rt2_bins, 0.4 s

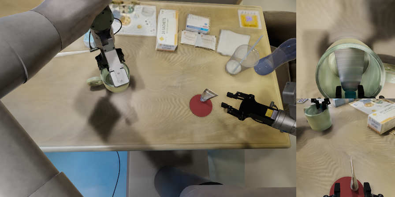R 308 -111 120, 50 76 -42, 80 -59 -11, 37. L 450 272 80, -9 -5 -99, -37 93 -2, 26. Camera 154 204 707, 27 -8 -96, -3 -100 8

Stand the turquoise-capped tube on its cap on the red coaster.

0 128 128 128 128 128 128 115 128 128 130 127 129 128 255
